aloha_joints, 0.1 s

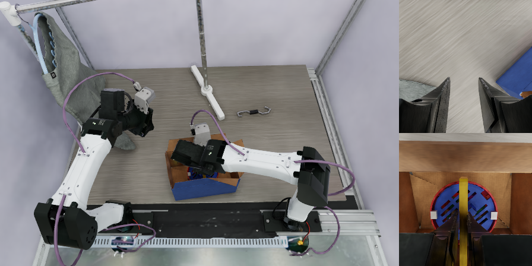R joints 71 98 80 -54 30 57, 179 19 130, 57 8 -82, 14 -99 0, 10. L joints -8 66 62 -39 21 19, 302 211 210, 62 -45 -65, -58 -81 0, 36. Camera -175 17 950, 51 1 -86, -1 -100 -2
[-0.135, 1.159, 1.079, -0.684, 0.359, 0.325, 0.41, 1.234, 1.712, 1.404, -0.946, 0.530, 0.999, 0.11]

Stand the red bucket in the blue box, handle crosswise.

[-0.135, 1.159, 1.079, -0.684, 0.359, 0.325, 0.41, 1.233, 1.728, 1.391, -0.915, 0.532, 1.002, 0.00]
